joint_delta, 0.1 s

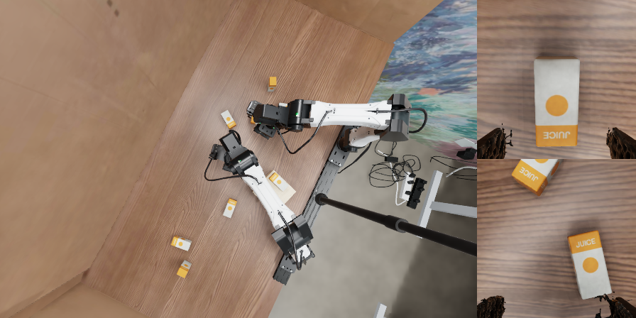R joints 19 96 75 -49 6 18, 374 -145 139, 38 1 -92, 0 -100 -1, 61. L joints -31 124 103 -56 -8 -40, 418 28 85, 24 0 -97, 16 -99 4, 61. Camera 366 72 964, 3 -6 -100, -90 -44 0

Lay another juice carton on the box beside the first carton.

R497506503495506507499 L498506495501499499499
